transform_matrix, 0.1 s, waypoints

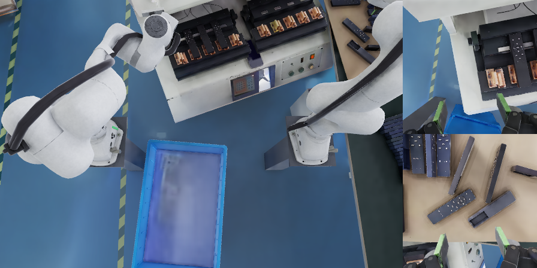R 458 -758 167, 6 -11 -99, -95 -30 -3, 75. L 314 186 202, 34 11 -93, 29 -96 0, 79. Camera -307 12 1258, 23 1 -97, 0 -100 -1
right matrix: 0.296 -0.953 0.061 0.458 -0.947 -0.301 -0.109 -0.758 0.122 -0.025 -0.992 0.167; gripper: 0.075
left matrix: 0.895 0.287 0.342 0.314 0.266 -0.958 0.106 0.186 0.358 -0.004 -0.934 0.202; gripper: 0.079

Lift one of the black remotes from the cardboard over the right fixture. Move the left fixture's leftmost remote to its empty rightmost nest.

right matrix: 0.185 -0.982 0.041 0.470 -0.978 -0.188 -0.088 -0.782 0.094 -0.024 -0.995 0.146; gripper: 0.047
left matrix: 0.901 0.242 0.361 0.333 0.224 -0.970 0.091 0.153 0.372 -0.001 -0.928 0.183; gripper: 0.064
